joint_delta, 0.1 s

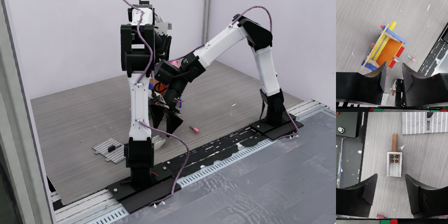R joints 65 110 73 -17 -24 -26, 143 132 59, -14 67 -73, 98 17 -4, 60. L joints -35 106 108 -62 25 15, 309 9 222, 12 -61 -78, -86 -46 23, 35. Camera -726 720 745, 71 -50 -50, -58 -82 0

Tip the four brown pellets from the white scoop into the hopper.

R502501504525510503501 L500500500500500500501
